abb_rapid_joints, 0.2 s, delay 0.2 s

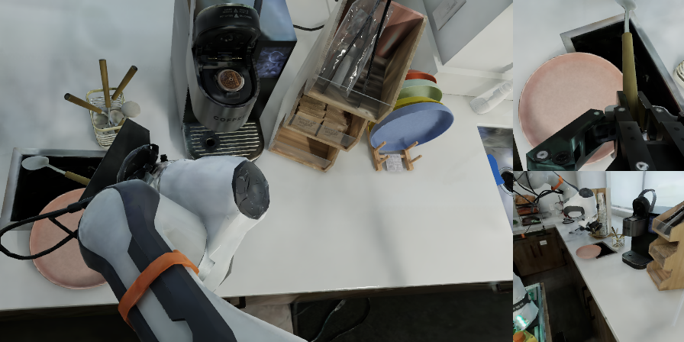R joints 2 -3 20 -134 54 151 93, 536 273 190, 28 54 -79, 90 -43 2, 14. Camera 300 201 864, 36 -27 -89, -10 -96 25
MoveAbsJ [2.4,-3.4,20.4,-133.7,54.5,150.9,93.2], vmax, fine, tool0;
g_MoveTo 14.4;

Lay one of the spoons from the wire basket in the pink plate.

MoveAbsJ [11.4,-9.4,28.5,-151.3,95.9,171.7,98.4], vmax, fine, tool0;
g_MoveTo 0.4;
